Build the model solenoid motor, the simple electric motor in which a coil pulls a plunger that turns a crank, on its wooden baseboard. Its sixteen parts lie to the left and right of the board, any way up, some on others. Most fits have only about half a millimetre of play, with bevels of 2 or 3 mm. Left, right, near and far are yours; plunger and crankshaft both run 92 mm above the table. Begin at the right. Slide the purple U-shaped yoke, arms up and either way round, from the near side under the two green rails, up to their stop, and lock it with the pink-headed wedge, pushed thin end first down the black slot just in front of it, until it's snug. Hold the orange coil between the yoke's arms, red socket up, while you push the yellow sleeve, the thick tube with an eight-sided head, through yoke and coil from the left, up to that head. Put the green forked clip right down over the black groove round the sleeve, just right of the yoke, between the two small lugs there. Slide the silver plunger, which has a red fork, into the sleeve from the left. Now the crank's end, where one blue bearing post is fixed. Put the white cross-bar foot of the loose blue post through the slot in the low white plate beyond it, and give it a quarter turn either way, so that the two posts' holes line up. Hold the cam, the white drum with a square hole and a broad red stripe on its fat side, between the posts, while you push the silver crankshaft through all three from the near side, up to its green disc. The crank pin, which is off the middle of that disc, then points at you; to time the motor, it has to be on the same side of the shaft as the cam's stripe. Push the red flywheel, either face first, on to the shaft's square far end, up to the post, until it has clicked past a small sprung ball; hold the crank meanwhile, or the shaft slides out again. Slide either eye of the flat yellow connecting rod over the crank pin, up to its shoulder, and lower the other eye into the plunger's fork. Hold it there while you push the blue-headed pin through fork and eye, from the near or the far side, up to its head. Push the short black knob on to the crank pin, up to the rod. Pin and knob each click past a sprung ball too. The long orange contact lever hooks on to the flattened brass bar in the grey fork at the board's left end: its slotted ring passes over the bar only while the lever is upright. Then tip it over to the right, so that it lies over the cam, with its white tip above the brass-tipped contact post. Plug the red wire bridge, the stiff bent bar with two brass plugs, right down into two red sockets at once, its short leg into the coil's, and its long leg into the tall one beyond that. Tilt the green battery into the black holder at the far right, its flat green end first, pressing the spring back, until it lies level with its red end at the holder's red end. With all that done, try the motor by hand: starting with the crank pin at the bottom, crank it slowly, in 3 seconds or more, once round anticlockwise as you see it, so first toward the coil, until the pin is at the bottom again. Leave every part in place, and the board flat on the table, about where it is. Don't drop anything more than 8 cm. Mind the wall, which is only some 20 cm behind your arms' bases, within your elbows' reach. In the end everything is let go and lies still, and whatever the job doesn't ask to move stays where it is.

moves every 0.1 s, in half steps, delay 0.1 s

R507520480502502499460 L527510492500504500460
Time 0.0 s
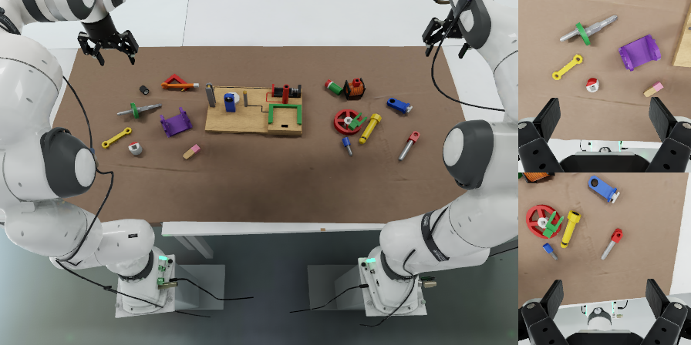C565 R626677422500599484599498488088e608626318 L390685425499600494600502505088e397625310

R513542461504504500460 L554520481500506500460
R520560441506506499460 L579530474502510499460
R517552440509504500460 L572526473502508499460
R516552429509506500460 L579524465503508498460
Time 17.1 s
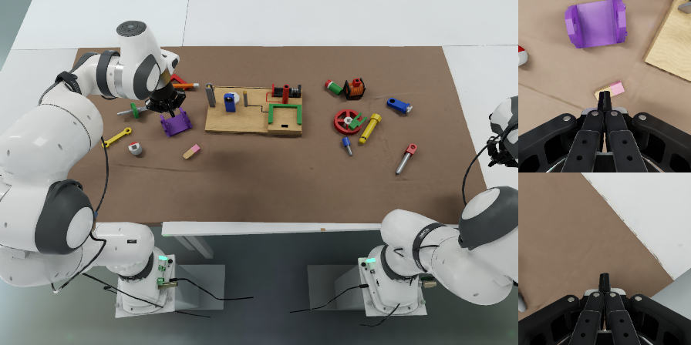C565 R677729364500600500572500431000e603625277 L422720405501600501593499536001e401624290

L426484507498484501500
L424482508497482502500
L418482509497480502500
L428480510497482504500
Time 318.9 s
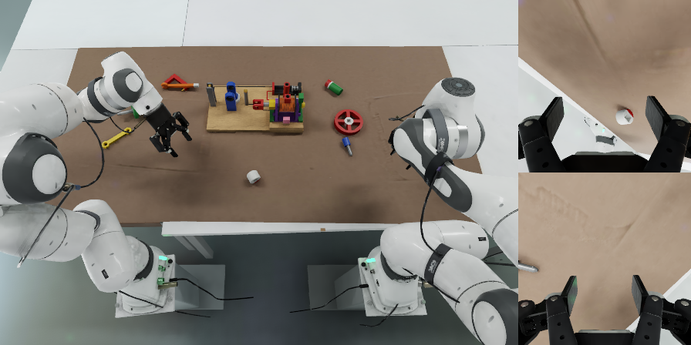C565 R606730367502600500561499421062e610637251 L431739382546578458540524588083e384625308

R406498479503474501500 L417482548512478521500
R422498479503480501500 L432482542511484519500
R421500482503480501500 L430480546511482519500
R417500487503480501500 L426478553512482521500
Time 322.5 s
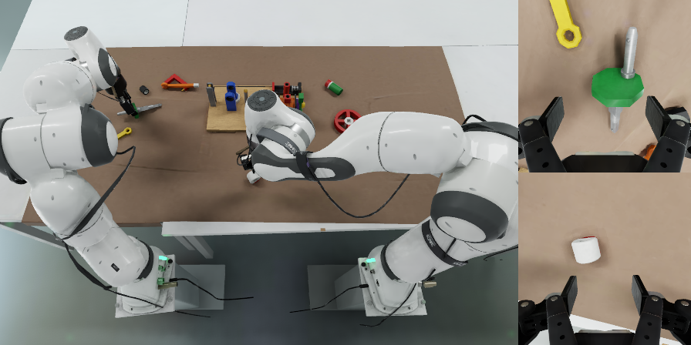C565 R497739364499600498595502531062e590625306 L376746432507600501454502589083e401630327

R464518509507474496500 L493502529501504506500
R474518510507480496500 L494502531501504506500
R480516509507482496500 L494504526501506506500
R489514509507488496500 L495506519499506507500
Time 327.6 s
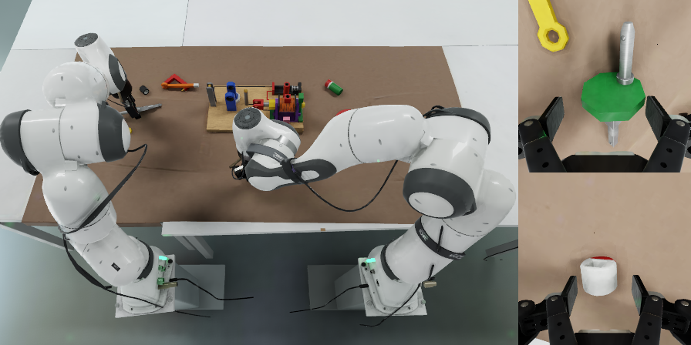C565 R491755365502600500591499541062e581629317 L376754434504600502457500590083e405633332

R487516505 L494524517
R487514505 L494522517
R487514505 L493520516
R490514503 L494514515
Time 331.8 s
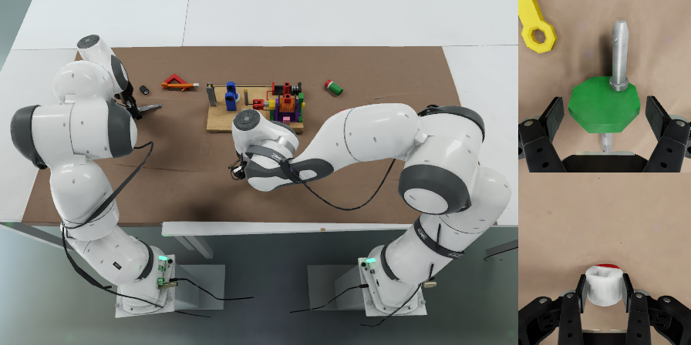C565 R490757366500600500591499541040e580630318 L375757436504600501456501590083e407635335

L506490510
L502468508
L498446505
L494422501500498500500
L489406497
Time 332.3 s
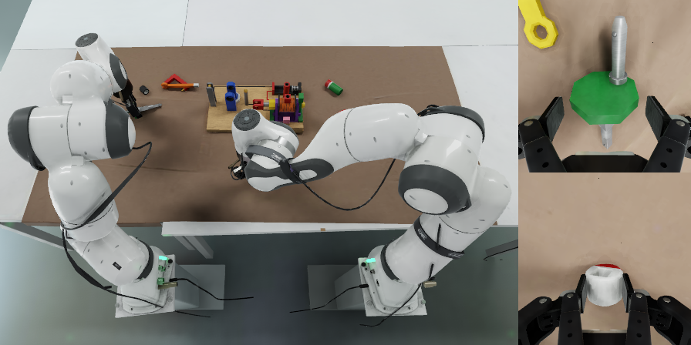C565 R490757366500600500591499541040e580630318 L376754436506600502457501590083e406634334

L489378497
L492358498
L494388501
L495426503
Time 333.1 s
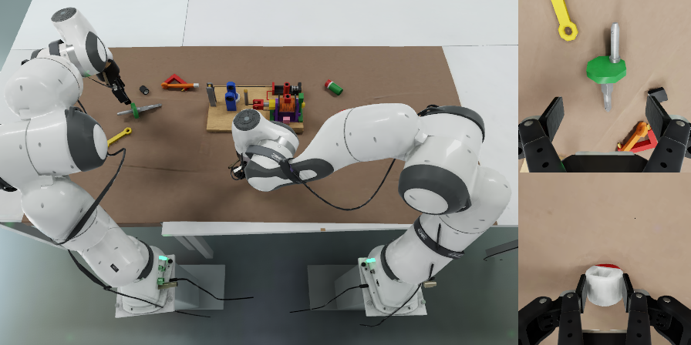C565 R490757366500600500591499541040e580630318 L375733435507600502456501590083e398628323

L494494506
L492494507
L494496506
L496498505
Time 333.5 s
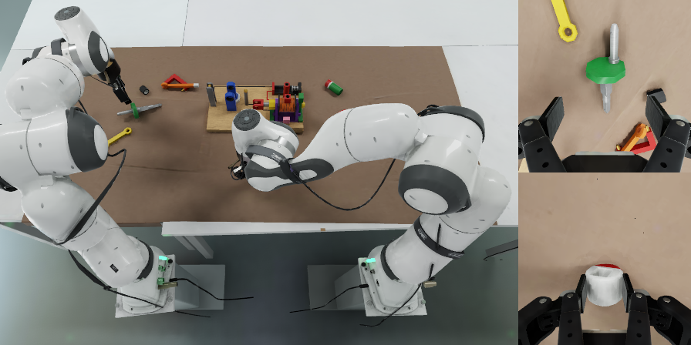C565 R490757366500600500591499541040e580630318 L375732435505600502456500590083e398628323

L497500502
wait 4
L495506498490492490500
L489510497481482478500
L485514502474474469460
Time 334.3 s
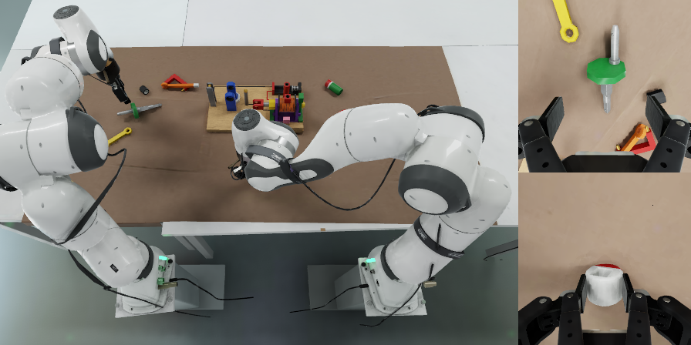C565 R490757366500600500591499541040e580630318 L375732434507600500454503589083e398629324

L478520510472474465460
L474526515473474464460
L476532518473476464469
L477536520472476463484
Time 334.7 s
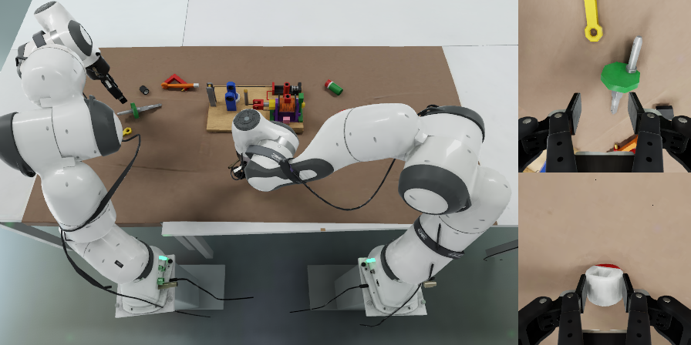C565 R490757366500600500591499541040e580630318 L371732431524596488442525578046e401634334

L476536518474476462493
L474534519476474461500
L471534518475474459500
L471532518475472459500
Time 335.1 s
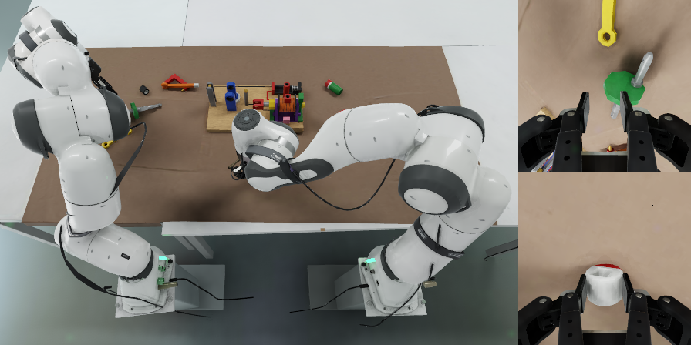C565 R490757366500600500591499541040e580630318 L368736430543587478438547564034e398643348

L471532518475470459500
L470532521475468459500
L472532520475468459500
L472530520477468458500
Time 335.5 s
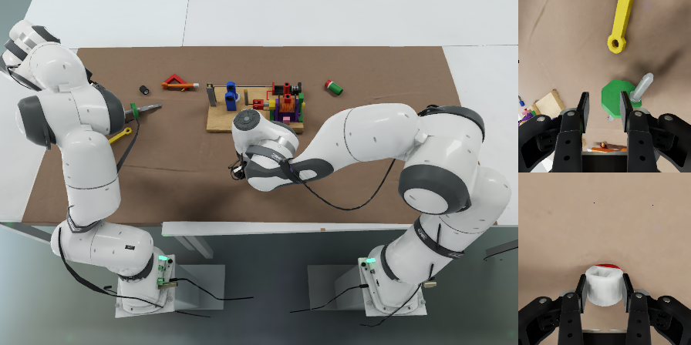C565 R490757366500600500591499541040e580630318 L364739429560575473440564548034e390653357

L472530520478468460500
L474528519478468460500
L474524519478468460500
L478522519477468458500
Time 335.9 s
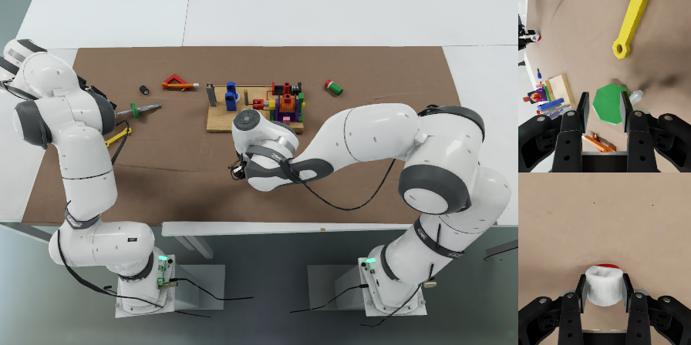C565 R490757366500600500591499541040e580630318 L360744429578557474448582524034e377665364

L478520519478468457500
L483518519478468457500
L486516519478466457500
L496514518480468461500
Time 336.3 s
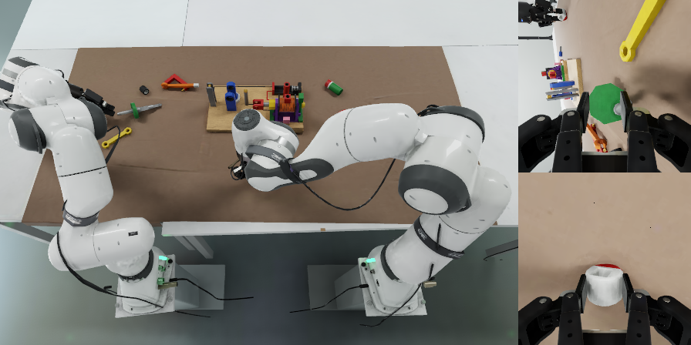C565 R490757366500600500591499541040e580630318 L358747428591537480463593503034e367675365

L505510518485472465500
L508506518492478473500
L512500518498482480500
L514496517504486486500
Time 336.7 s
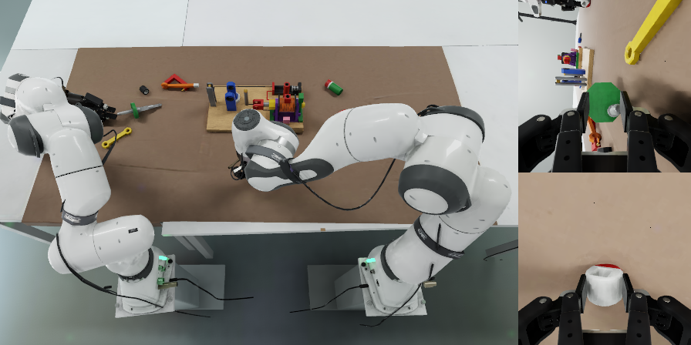C565 R490757366500600500591499541040e580630318 L358750428596523486475596489034e362681365

L518496515506488490500
L522498515507488492500
L525498516507488492500
L522498515507486492500
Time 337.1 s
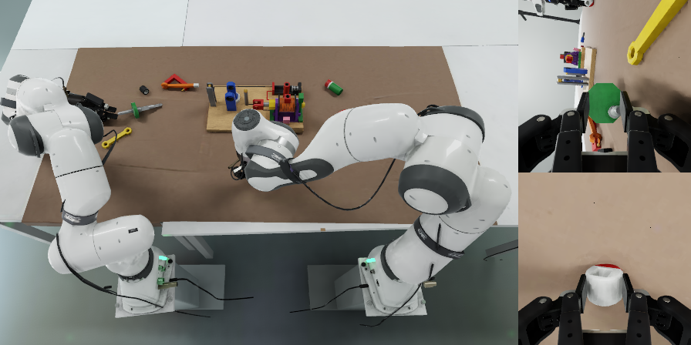C565 R490757366500600500591499541040e580630318 L359749428597522486477596488034e362681365

L518500515507486492500
L513500516508486493500
L511500516508486493500
L511500516508486493500
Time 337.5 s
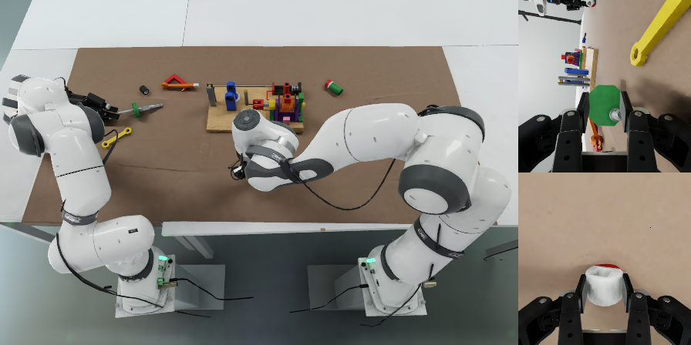C565 R490757366500600500591499541040e580630318 L361749428597521486478597487034e363681365

L510502513508488493500
L507502512507490496500
L505502509505492497500
L504504507505492497500
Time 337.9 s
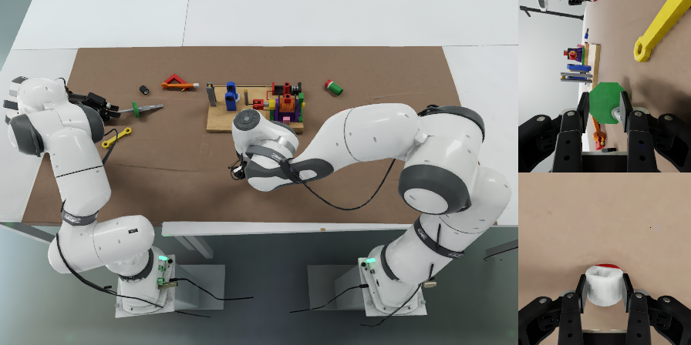C565 R490757366500600500591499541040e580630318 L362749429597519489479597488034e363680365

L503504505505494497500
L502504503503496498500
L501504502
L500504500
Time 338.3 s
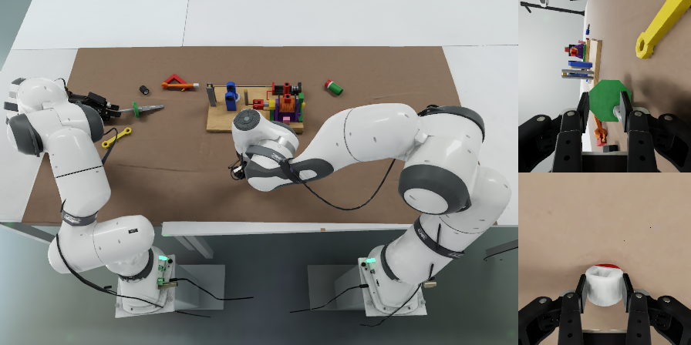C565 R490757366500600500591499541040e580630318 L362749430598519491480597488034e363679365

L500504500
L500504500
L500504500
L500504500
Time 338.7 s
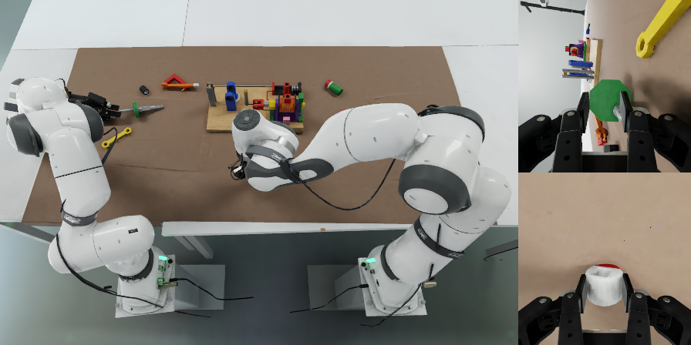C565 R490757366500600500591499541040e580630318 L362749430598519492481597489034e363678365

L500504500
L500504500
L500506500
L500506500
L500504500
L500504500
L516508505502508499500
L529510507502514499500
L539512508500520500500
L531514506501520502500
L522518499500516504500
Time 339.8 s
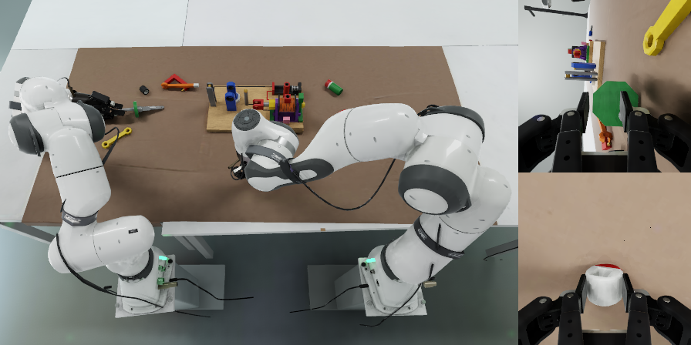C565 R490757366500600500591499541040e580630318 L367748431598516489483598491034e364678365

L512520493498514505500
L505522488498512505500
L506522485498510505500
L509522483498510505500
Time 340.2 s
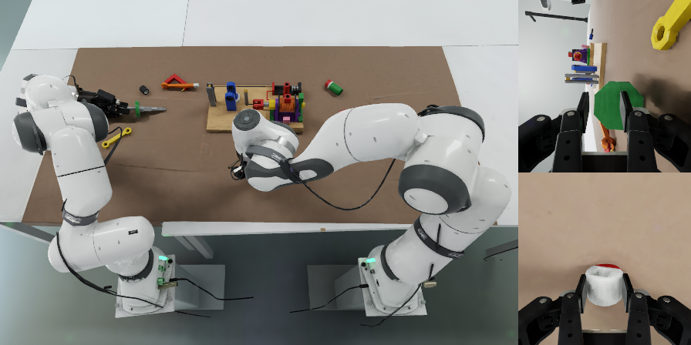C565 R490757366500600500591499541040e580630318 L370748432598516487483598492034e366679366

L513524482497510506500
L513524482497508506500
L511524483497508506500
L505524481497506506500
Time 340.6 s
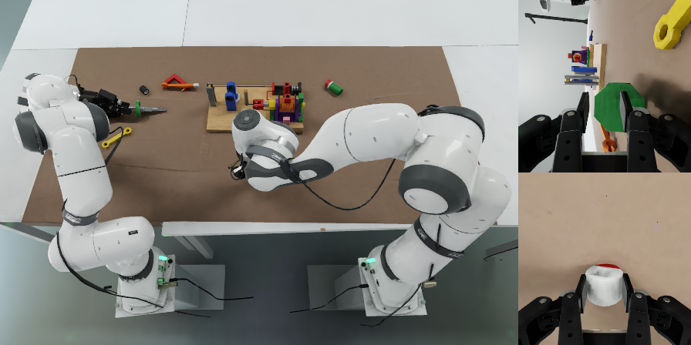C565 R490757366500600500591499541040e580630318 L372748432598516486482598492034e367678366

L502524483497506504500
L499524482497506504500
L499524482496506505500
L499524482496506505500
L499524482496506505500
L499524482496506505500
L500524484497506504500
L500524484497506504500
L499522487497506504500
L500522488497506504500
L501522490499506503500
L500522491
L501522493
L502520495
L503520496500504500500
L501520497
L502520499
L503520501
L501518502
L499518503499504498500
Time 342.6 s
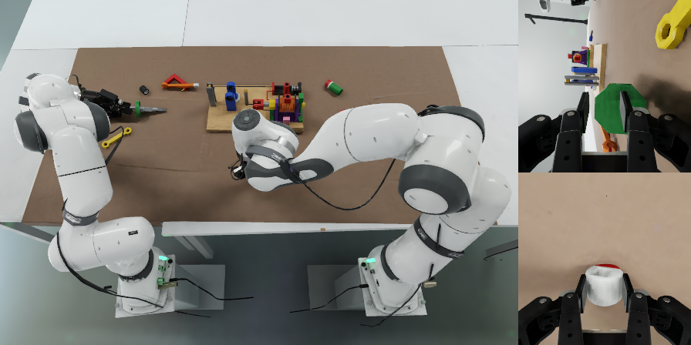C565 R490757366500600500591499541040e580630318 L373748433598516486482598493034e367678367

L497518504
L496518505
L480516504
L461514504
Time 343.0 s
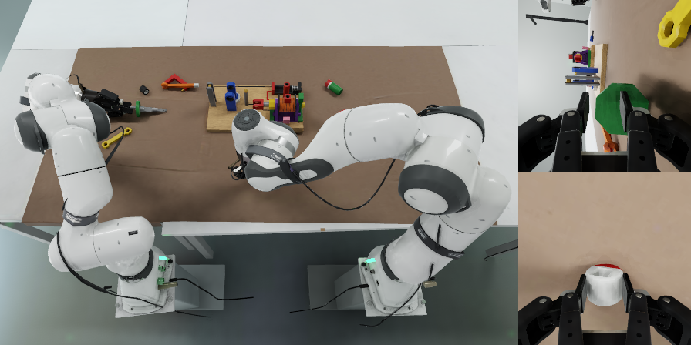C565 R490757366500600500591499541040e580630318 L373748433598516486483598493034e367678367

L438508500497504504500
L418502497497506506500
L426502495496506505500
L424462494493508504500
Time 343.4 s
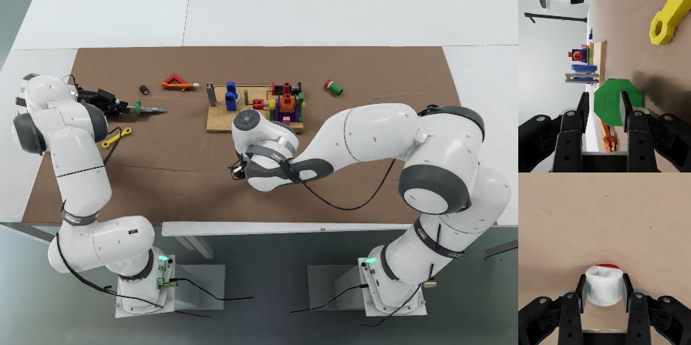C565 R490757366500600500591499541040e580630318 L368748433598517487482598494034e365679366

L426422495493510504500
L442426498493510504500
L458446498493510504500
L473472497495508503500
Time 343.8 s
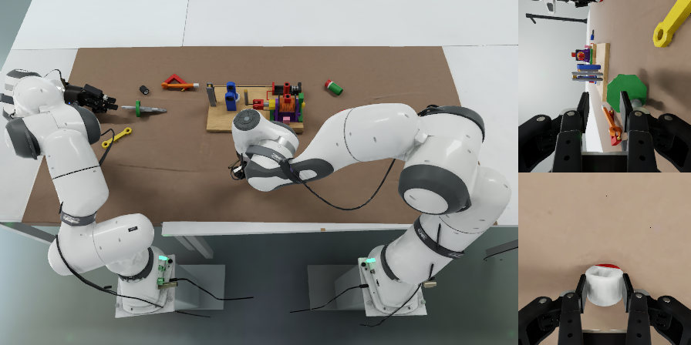C565 R490757366500600500591499541040e580630318 L360741433597518487481598494034e360681364

L485486494494508501500
L489492492493508499500
L487492493493506499500
L485494494496506500500
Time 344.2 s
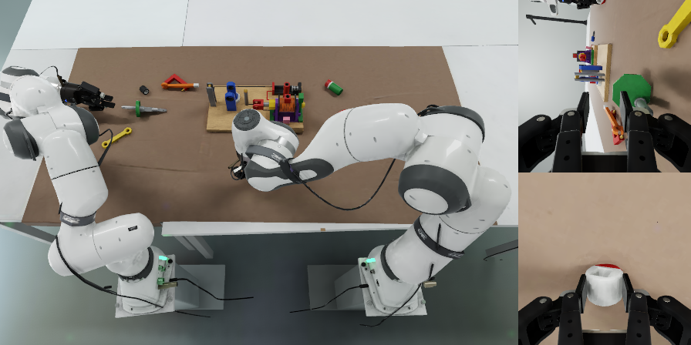C565 R490757366500600500591499541040e580630318 L359739433597518486480598493034e359681364

L486494499
L490494503
L498492508
L502492508
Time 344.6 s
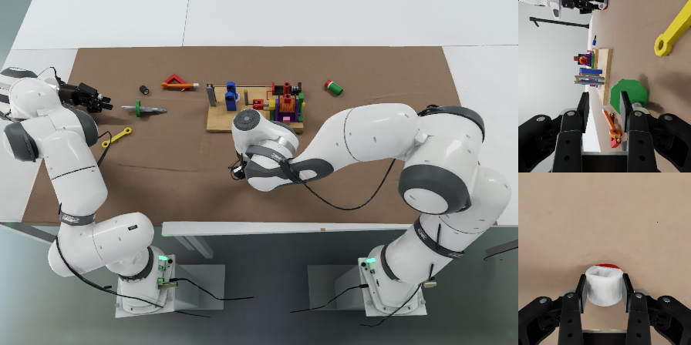C565 R490757366500600500591499541040e580630318 L357740432597517483481598490034e357684364

L504494507
L504496503
hold
hold
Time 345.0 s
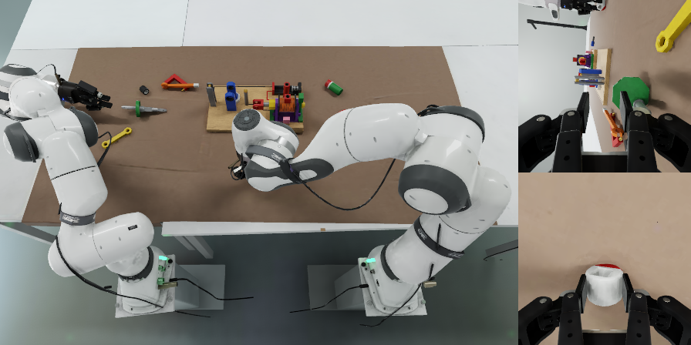C565 R490757366500600500591499541040e580630318 L357739433597519482480598492034e357684364

hold
L507502501511508508500
L512502500520518516500
L516502500530528525500
L515506498536536532500
L514506497539538538540
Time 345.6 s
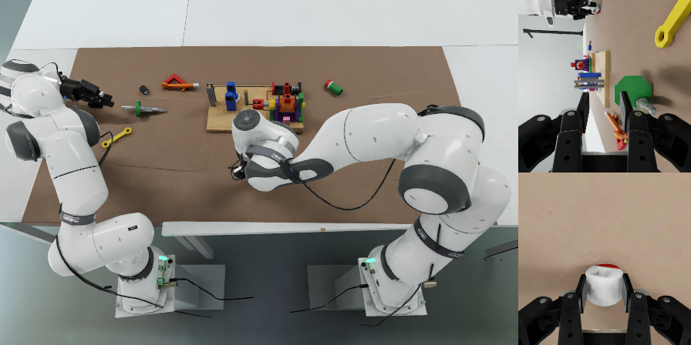C565 R490757366500600500591499541040e580630318 L360738434595523478476597501034e359684364

L511502496540538539540
L510498494539536538540
L510494492539536538534
L511494491540534535522
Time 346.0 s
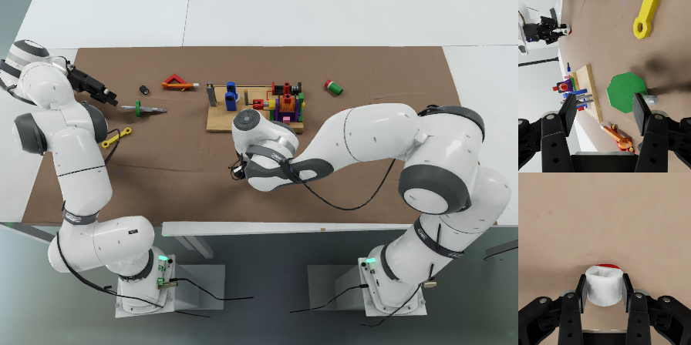C565 R490757366500600500591499541040e580630318 L363740435584543467463590524066e366680366

L516494487539534533510
L518492483538534531500
L521492479537534530500
L521492477537536530500
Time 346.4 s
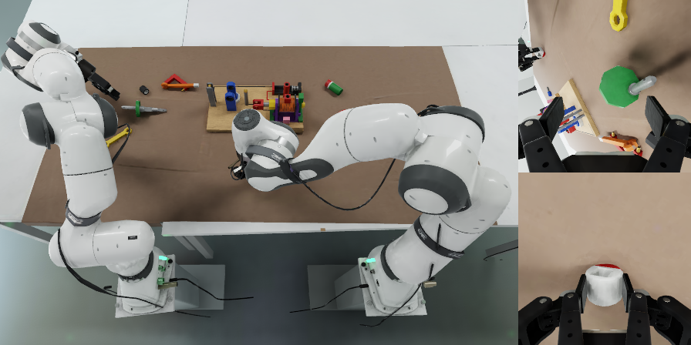C565 R490757366500600500591499541040e580630318 L366740438569563464456576547082e377671366

L519492473536536528500
L520492470536536528500
L519492469536536528500
L518494467538538527500
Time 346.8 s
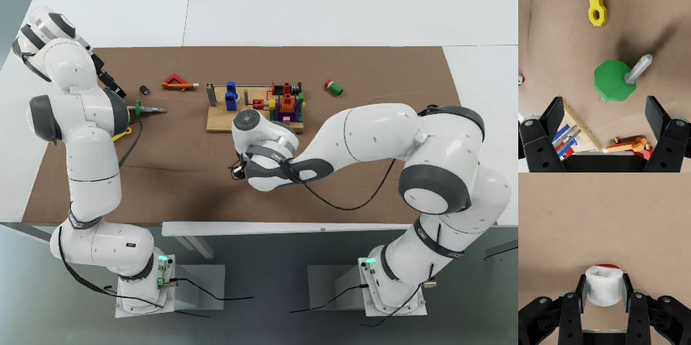C565 R490757366500600500591499541040e580630318 L370740440553578467455559567082e389660363

L519494464538538527500
L519496464536538528500
L518496462536540528500
L517498461535540526500
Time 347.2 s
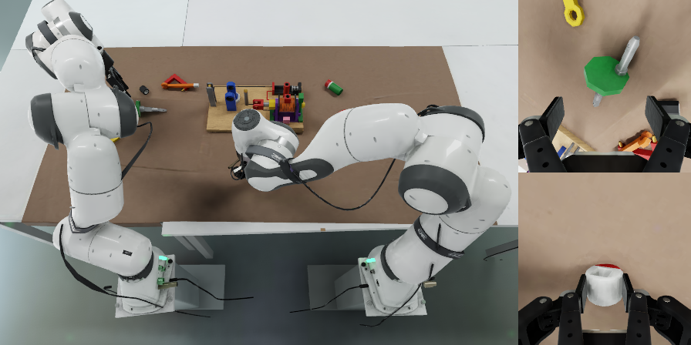C565 R490757366500600500591499541040e580630318 L374740441535590475459538583082e400649354

L517500461535542526500
L514502460535542526500
L513502461535542526500e487420382
L513510461531540524500e477430394
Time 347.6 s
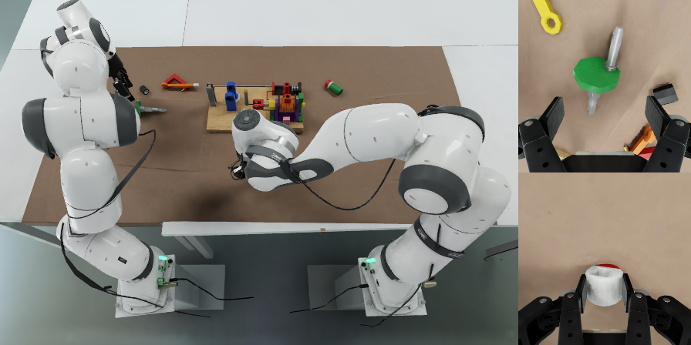C565 R490757366500600500591499541040e580630318 L376741442517598488469517594082e405640343

L513514461528536517500
L514516463520532512500
L510516465513526507500
L509514470507520505500
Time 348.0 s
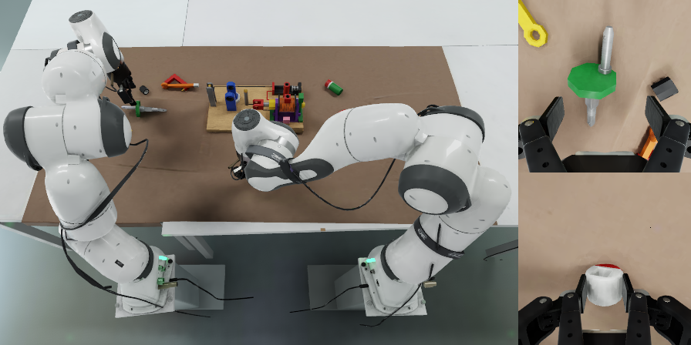C565 R490757366500600500591499541040e580630318 L377743441506600498479503598082e405634335

L504512475506516503500
L503512477504514503500
L502510478504514503500
L503504480503514501500
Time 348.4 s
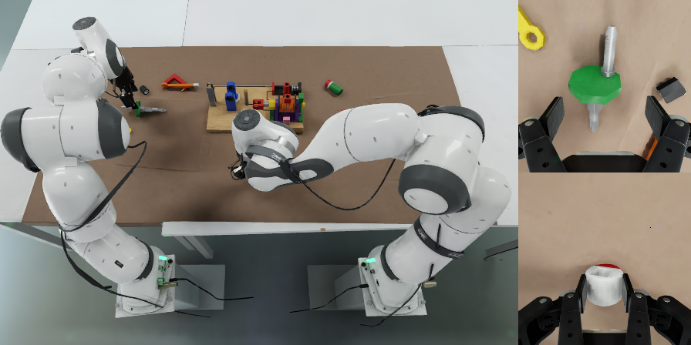C565 R490757366500600500591499541040e580630318 L378746440505600500481501598082e404634334

L502500483503514501500
L503498485503514501500
L503496485503512501500
L503496485503512501500
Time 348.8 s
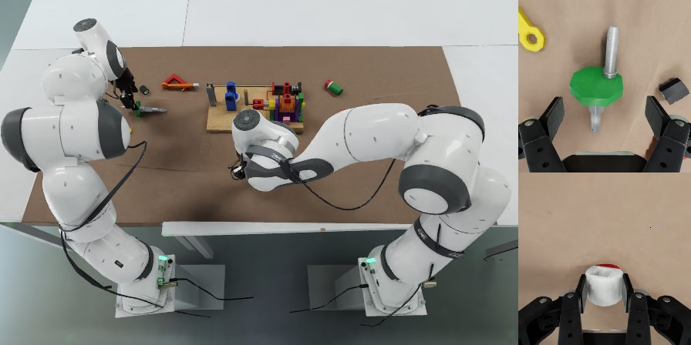C565 R490757366500600500591499541040e580630318 L378747439505600500482501598082e404634334

L503496485503512501500
L503496485503510501500
L503494485503508501500
L503492489
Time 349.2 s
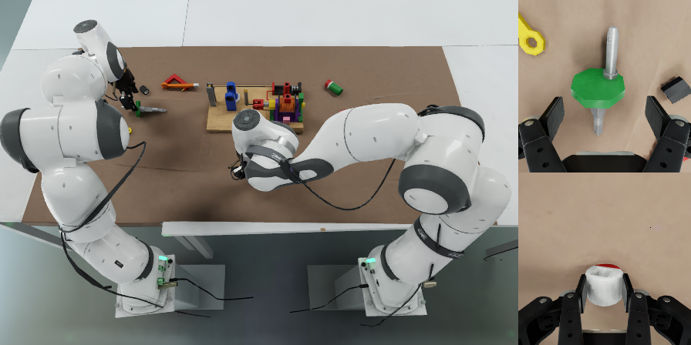C565 R490757366500600500591499541040e580630318 L378747439505600501486500599082e404633333

L503494494
L501496497
hold
L497502504
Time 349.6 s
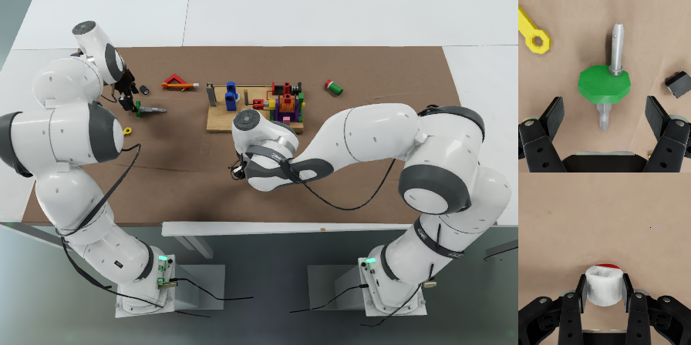C565 R490757366500600500591499541040e580630318 L378746437505600501488499599082e402632330

L497504504
L497504504
L496504505
L496504505
L496504505
L496504505
L496504505
L496504505
L496504505
L496504505
L497502504
L497500504
L497498504
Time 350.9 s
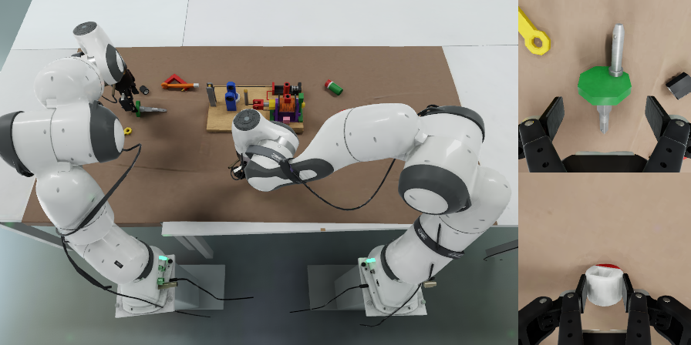C565 R490757366500600500591499541040e580630318 L378747437505600501488499599082e403632331

L497496504
L499496503
hold
hold
hold
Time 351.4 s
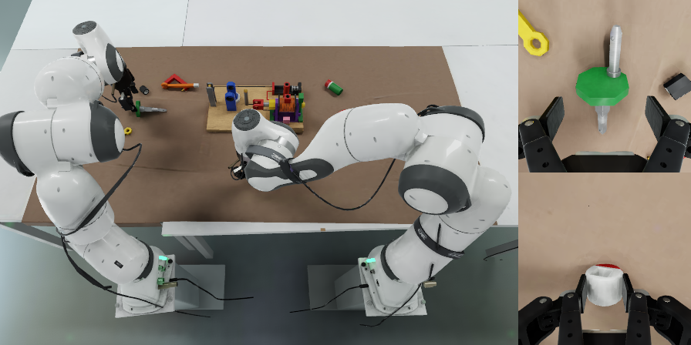C565 R490757366500600500591499541040e580630318 L378747438504600502488499599082e403632331

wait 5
L502516499
L503530501500502500500
L503540501500504500500
L505536504
L506534506
L507530508503506496500
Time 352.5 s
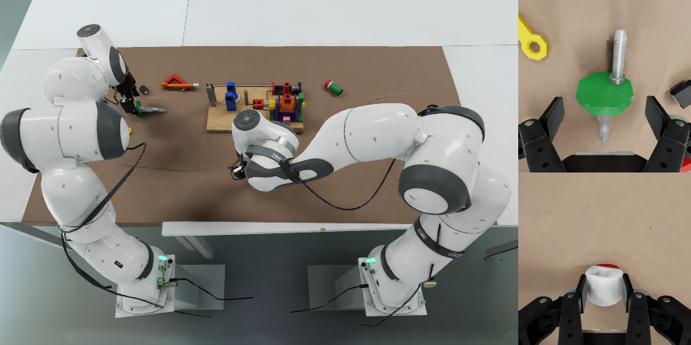C565 R490757366500600500591499541040e580630318 L377751437503600499487501599082e404633333

L507526508504506495500
L506526506504504495500
L504526507505504497500
L504526507505504497500
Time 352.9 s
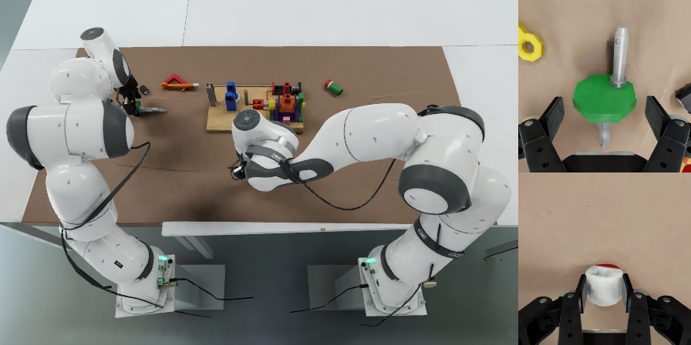C565 R490757366500600500591499541040e580630318 L378754437503600499488502599082e406635335

L503524505504504495500
L504518503504504495500
L502512503504504495500
L502508503506504494500
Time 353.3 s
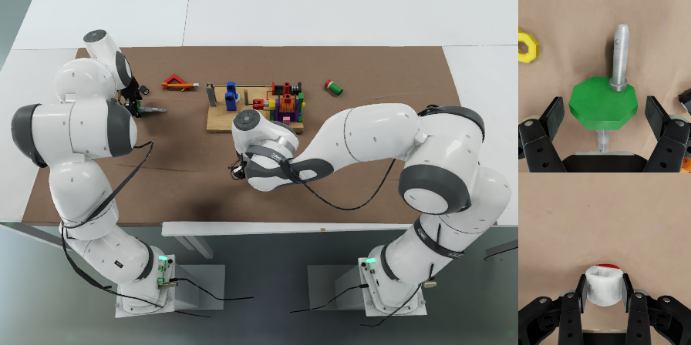C565 R490757366500600500591499541040e580630318 L378756437502600498488502599082e407636336

L503506505506504494500
L503506505506504494500
L503506501504504495500
L503506498
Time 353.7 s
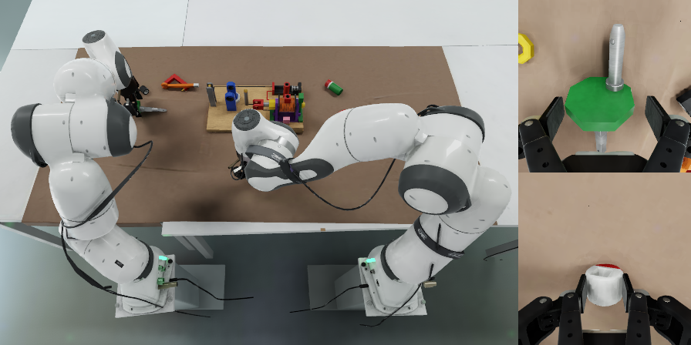C565 R490757366500600500591499541040e580630318 L378756438504600500489500599082e407636337

L504504495
L504502495
L503498496
L503496496
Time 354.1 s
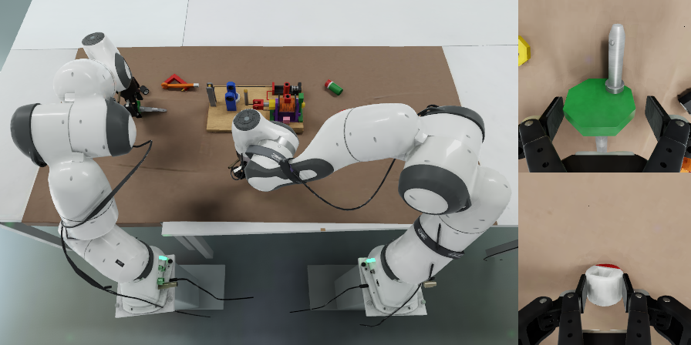C565 R490757366500600500591499541040e580630318 L378758438504600501490500599082e406636337

L502496499
L502496499
L503496498
L504498500
L504498500
L505500502
L505500502
L504502503
L504502503501502497500
L505504504
